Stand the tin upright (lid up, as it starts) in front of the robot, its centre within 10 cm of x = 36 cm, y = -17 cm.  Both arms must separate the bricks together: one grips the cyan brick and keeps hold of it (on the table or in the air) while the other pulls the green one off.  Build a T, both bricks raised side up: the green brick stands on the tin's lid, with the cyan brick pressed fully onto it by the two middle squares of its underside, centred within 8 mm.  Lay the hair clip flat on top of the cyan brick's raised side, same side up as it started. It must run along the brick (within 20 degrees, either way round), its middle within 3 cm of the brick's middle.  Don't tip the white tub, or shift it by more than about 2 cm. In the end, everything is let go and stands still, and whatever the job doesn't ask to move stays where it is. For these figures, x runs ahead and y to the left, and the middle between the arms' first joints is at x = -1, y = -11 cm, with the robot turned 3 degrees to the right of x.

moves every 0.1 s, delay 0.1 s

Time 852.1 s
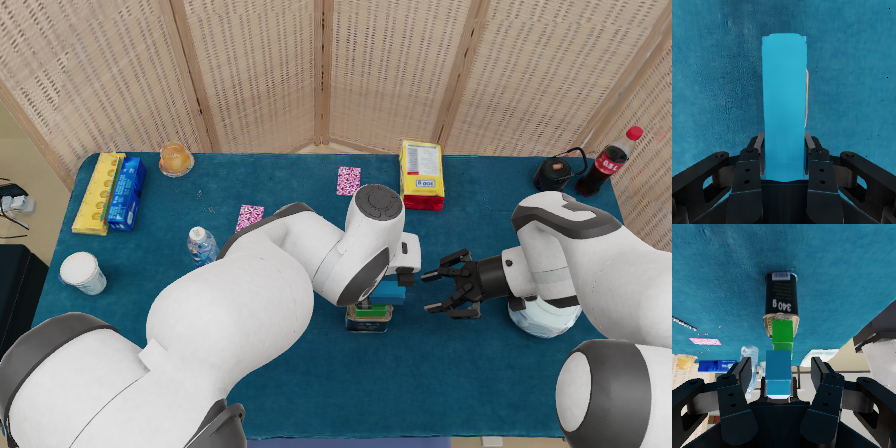C561 R554734341418557498502499400054e583610264 L522736342498600499500499400029e464609262

L502501494501499497490
L502500494502499497490
L502500494502499497490
L501500495
L499499496
L499498499
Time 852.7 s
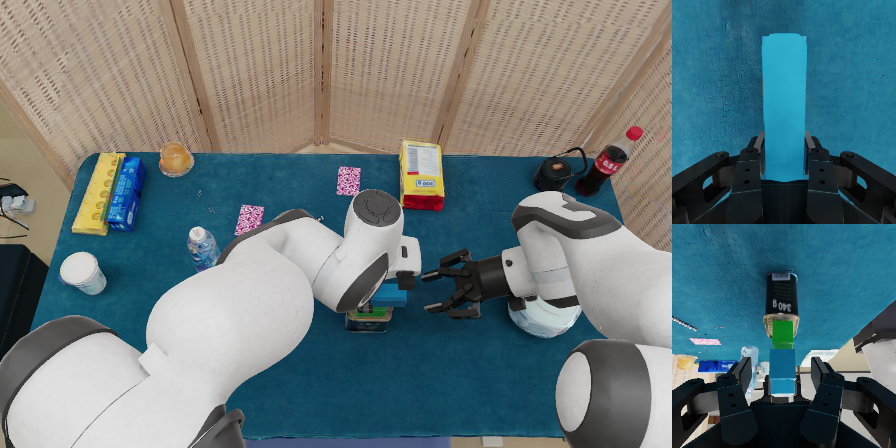C561 R555734341418557498502499400054e583610264 L523737340500600500501500400029e464609261

L498498501
L499499502
hold
hold
hold
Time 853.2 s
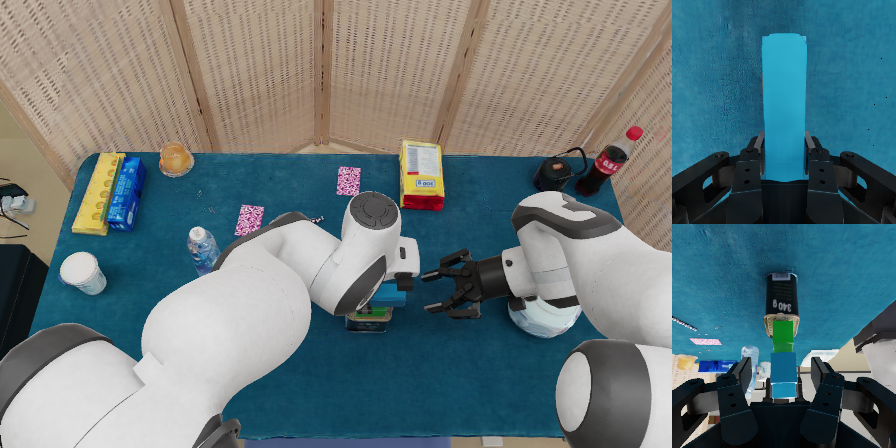C561 R555734341418557498502499400054e583610264 L523736340501600501502501400029e464608260

hold
hold
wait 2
L500503501
L500505501
L501506501
